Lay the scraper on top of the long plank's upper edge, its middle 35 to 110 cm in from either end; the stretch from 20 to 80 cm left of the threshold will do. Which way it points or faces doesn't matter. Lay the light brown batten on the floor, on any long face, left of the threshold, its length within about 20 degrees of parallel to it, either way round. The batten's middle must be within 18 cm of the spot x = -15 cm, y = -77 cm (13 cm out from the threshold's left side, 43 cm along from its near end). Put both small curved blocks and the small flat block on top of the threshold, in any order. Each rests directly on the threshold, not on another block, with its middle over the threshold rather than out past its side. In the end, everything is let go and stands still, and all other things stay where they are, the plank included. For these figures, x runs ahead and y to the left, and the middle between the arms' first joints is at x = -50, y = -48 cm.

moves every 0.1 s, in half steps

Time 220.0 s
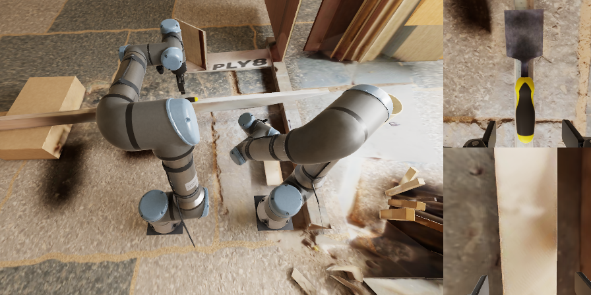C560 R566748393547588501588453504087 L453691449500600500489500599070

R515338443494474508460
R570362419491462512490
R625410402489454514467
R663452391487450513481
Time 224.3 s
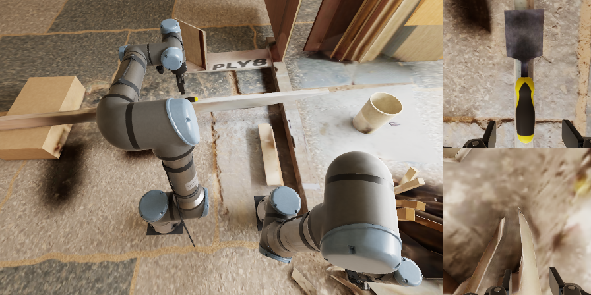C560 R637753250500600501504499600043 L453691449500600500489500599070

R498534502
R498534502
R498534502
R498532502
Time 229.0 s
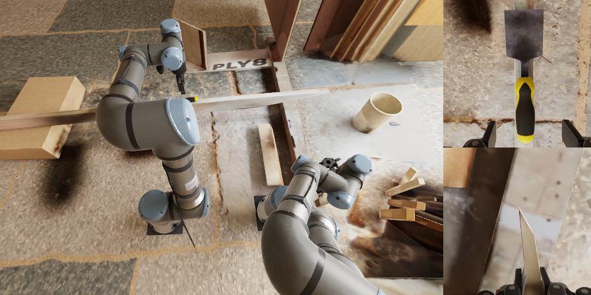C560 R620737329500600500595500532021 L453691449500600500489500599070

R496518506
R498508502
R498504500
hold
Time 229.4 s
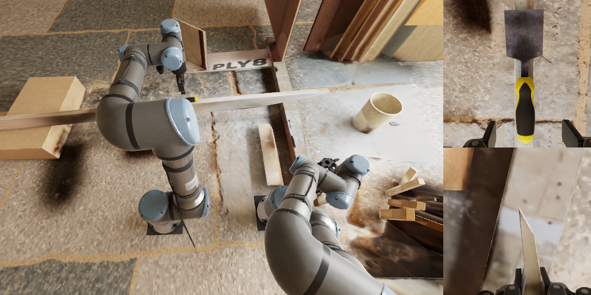C560 R619738329500600500595500531021 L453691449500600500489500599070

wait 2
R500512500
R500524502
R500532502
R500536500
R500532500
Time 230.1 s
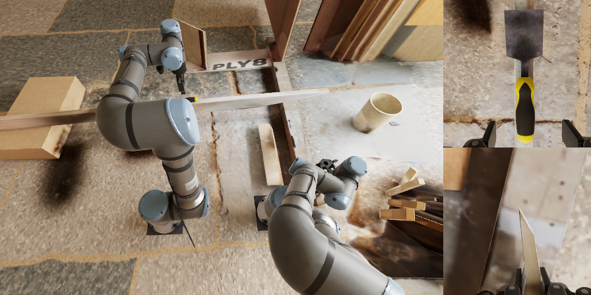C560 R619742329500600500595500531021 L453691449500600500489500599070

R500526500
R500516500
R500510500
R500506500
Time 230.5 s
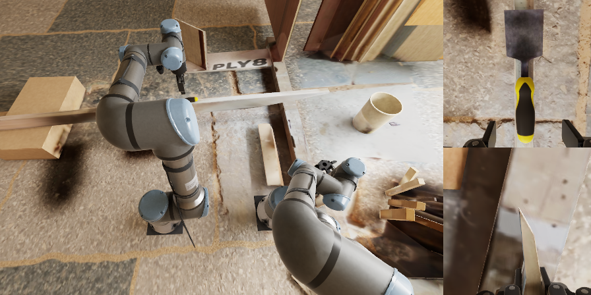C560 R619744329500600500595500531021 L453691449500600500489500599070

hold
hold
hold
hold
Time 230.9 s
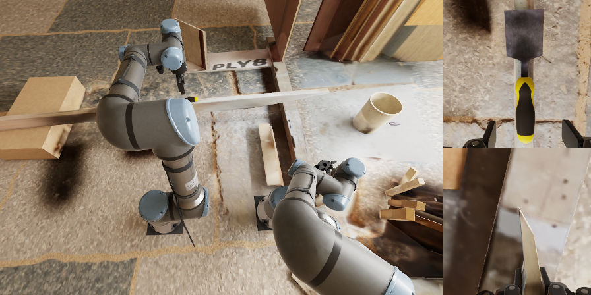C560 R619744329500600500595500531021 L453691449500600500489500599070

R500500500500500500540
R500500500500500500540
R500482500500500500540
R500462500500500500540
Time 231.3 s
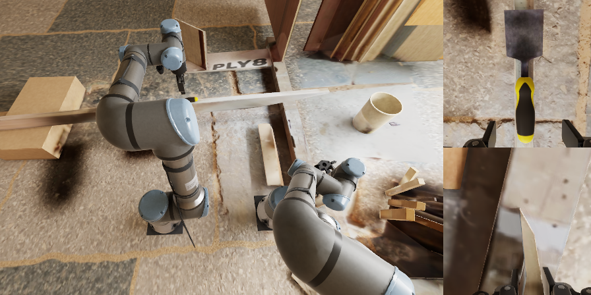C560 R619744329500600500595500531035 L453691449500600500489500599070

R500420498500500500534
R502382500500500500520
R524394455500490500506
R544416408500482500500
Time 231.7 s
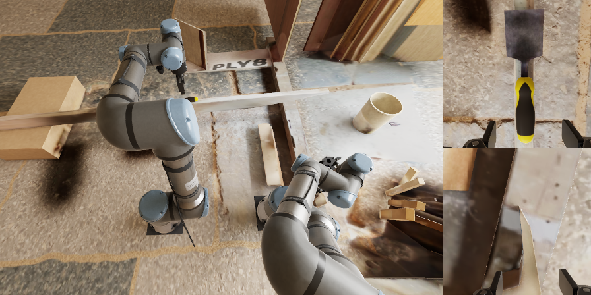C560 R620733328500600500595500532062 L453691449500600500489500599070

R555452358500472500500
R558480323500466500500
R553500298500462500500
R550510286500460500500
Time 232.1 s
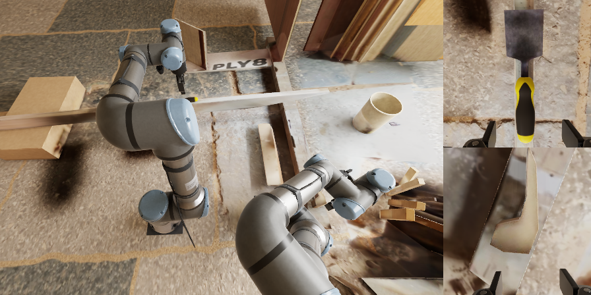C560 R627730309500600500590500544062 L453691449500600500489500599070

R544514280500458498500
R540516276500458498500
R536518273500458498500
R537518271500458500500
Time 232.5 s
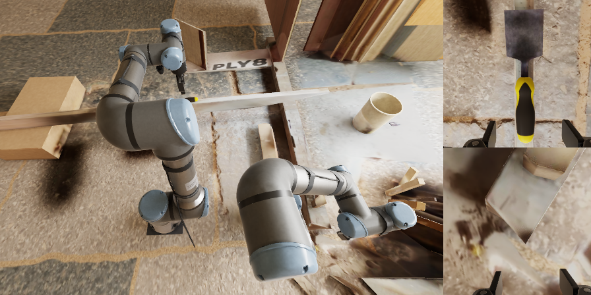C560 R632732283500600500580500559062 L453691449500600500489500599070

R535520271500458500500
R535520271500458500500
R533528273500458500500
R532536275500460500500
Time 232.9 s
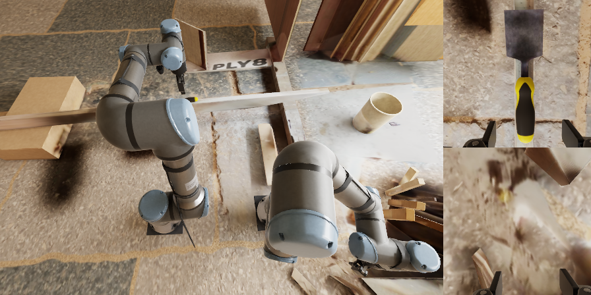C560 R637734256500600500569500573062 L453691449500600500489500599070

R527564309500466500500
R521590341500472500500
R515594391500480500500
R509590430500488498500
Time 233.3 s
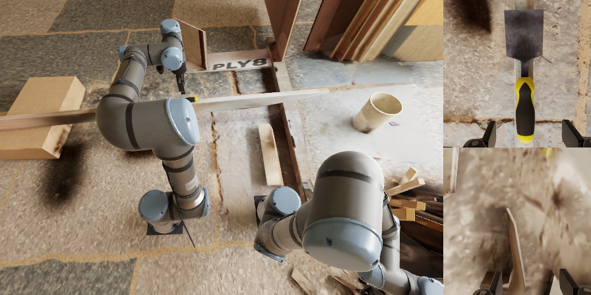C560 R640743237500600500559500581062 L453691449500600500489500599069

R504566460500494498500
R501542480
R500522490
R498512496
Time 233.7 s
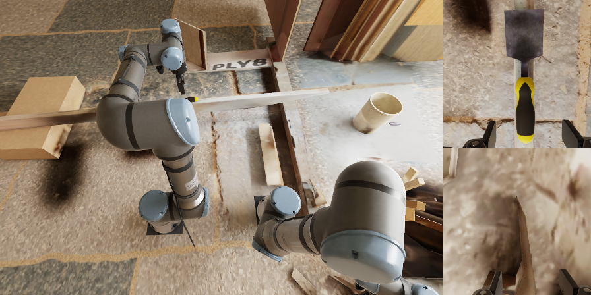C560 R641750233500600500558499582062 L453691449500600500489500599069

R498504498
hold
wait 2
R500508498
R500516498
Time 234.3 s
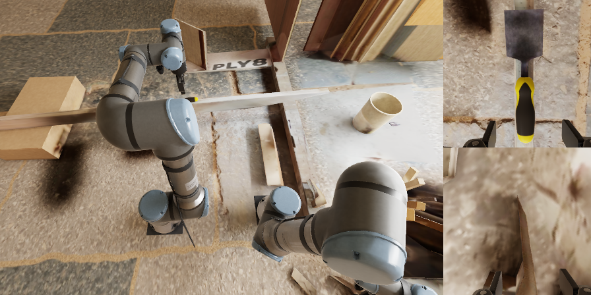C560 R640750233500600500558499582062 L453691449500600500489500599069

R500524498500498500500
R502530498
R502532498
R502534498
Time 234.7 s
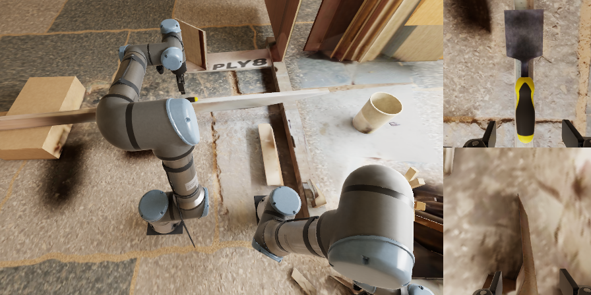C560 R641753233501600500557499582062 L453691449500600500489500599069

R500534500
R500534500
R500534500
R500532500
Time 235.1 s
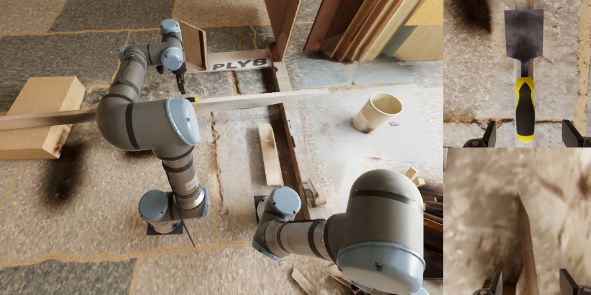C560 R641757233500600500557499582062 L453691449500600500489500599069

R500524500
R500516500
R500510500500500500460
R500504500500500500460
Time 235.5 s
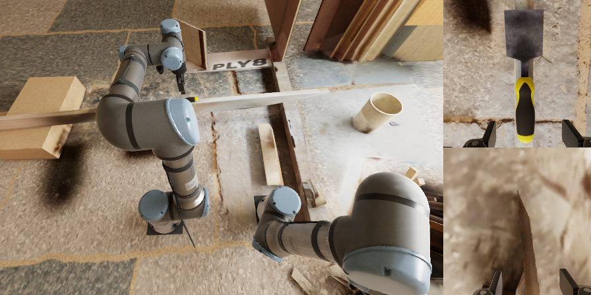C560 R641760233501600500557499582062 L453691449500600500489500599069

R500502500500500500460
hold
R500500500500500500460
R500500500500500500463
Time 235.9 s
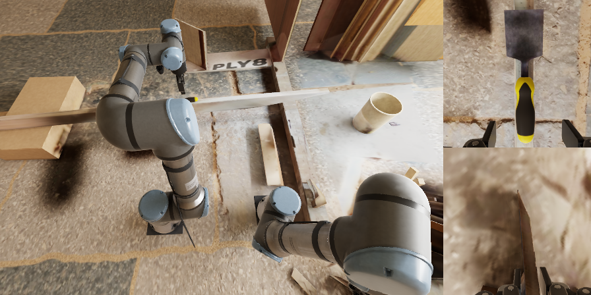C560 R641760233501600500557499582023 L453691449500600500489500599069

R500498500500500500477
R500498500500500500478
R500498500500500500485
R500498500500500500485
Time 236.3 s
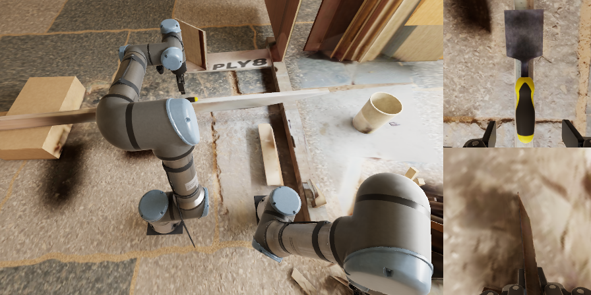C560 R641760233501600500557499582015 L453691449500600500489500599069

R500498500500500500485
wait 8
R500486508
R497470518
R494436542
R489408562
R486378587
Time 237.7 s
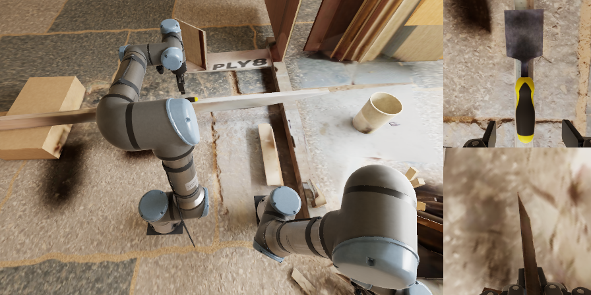C560 R640753237501600500557499582015 L453691449500600500489500599069

R483356609500502502490
R482362639500506502490
R478374663500512502490
R477406685500518500490
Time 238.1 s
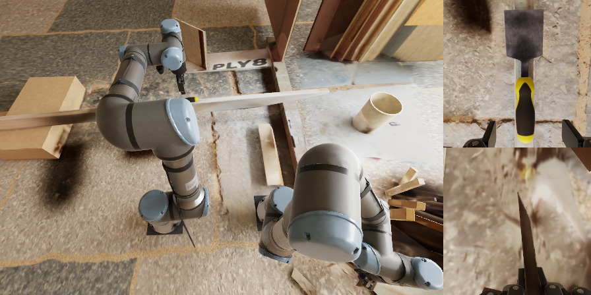C560 R639736252500600500559499581015 L453691449500600500489500599069

R479434701500524500490
R478454711500528500490
R476468717500530500490
R474474719500532502490
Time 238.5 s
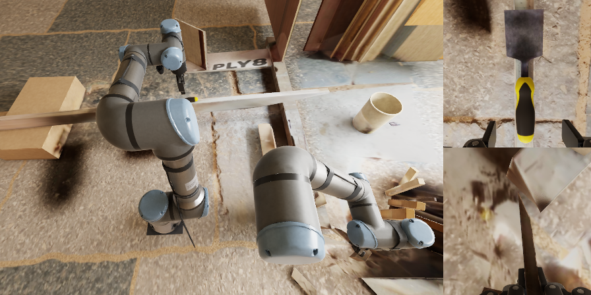C560 R637730274501600500566499575015 L453691449500600500489500599069

R472478719500532502490
R470478719498532502490
R468480719498532500490
R464478719498532500490
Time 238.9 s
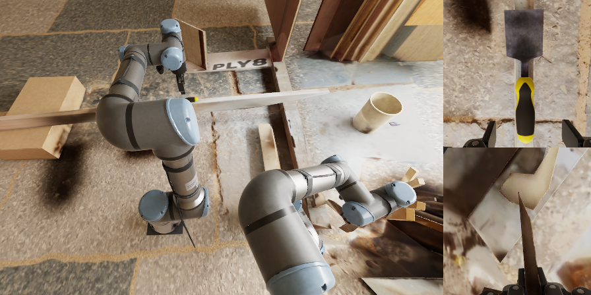C560 R634726304500600500577500564015 L453691449500600500489500599069

R462478718500532500490
R458478718500532500490
R454478718500532500490
R450476718500532500490
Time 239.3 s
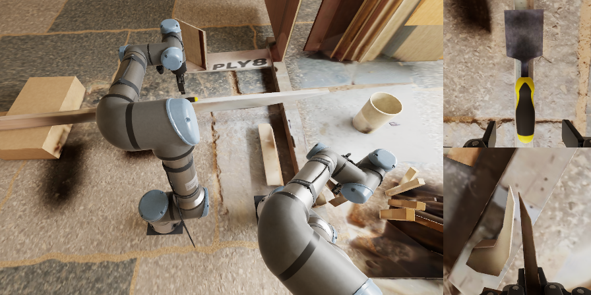C560 R630724327500600500584500555015 L453691449500600500489500599069

R446476718500532500490
R444500712500532500490
R442522708500530500490
R452564666500524500490
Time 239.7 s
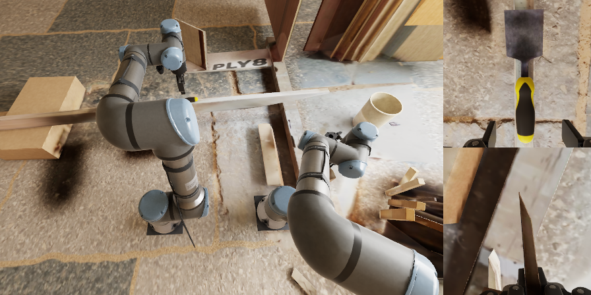C560 R624723355500600500591500542015 L453691449500600500489500599069

R462598626500518500490
R474604581500512500490
R484600545500506500490
R489572522
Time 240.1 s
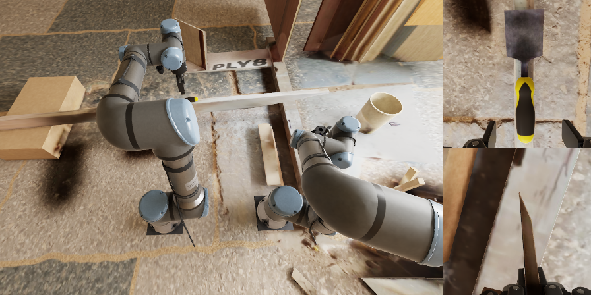C560 R620734368501600500593499536015 L453691449500600500489500599069

R494546510
R496526504
R498514502
R498508500
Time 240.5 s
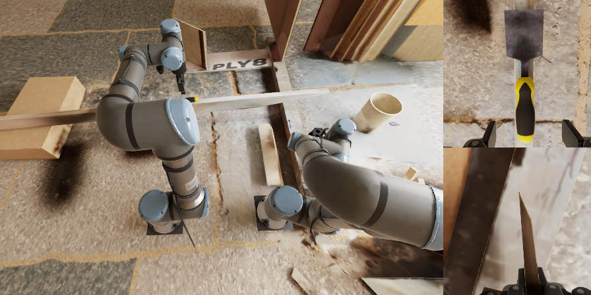C560 R620738369501600500593499536015 L453691449500600500489500599069

R498504500
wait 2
R498514498
R498526498
R500534498
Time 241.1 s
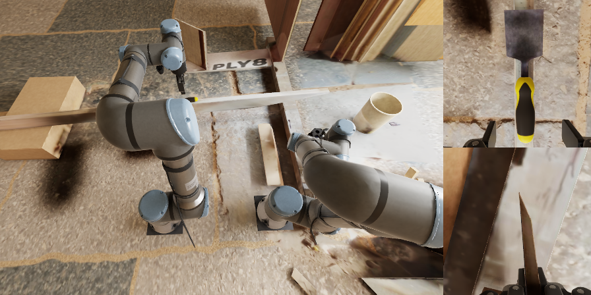C560 R620739369501600500593499536015 L453691449500600500489500599069

R500538500
R500532500
R500528500
R500518498
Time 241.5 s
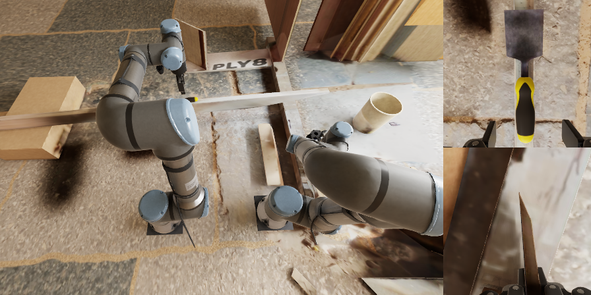C560 R620743369501600500593499536015 L453691449500600500489500599069

R500512498
R500508498
R500504498
hold
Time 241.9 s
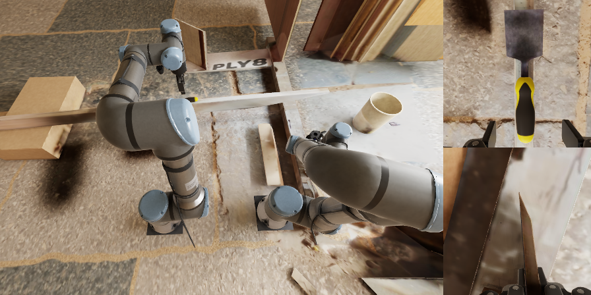C560 R620744369501600500593499536015 L453691449500600500489500599069

hold
hold
R500502500498500500540
R500502500498500500540
R500482500498500500540
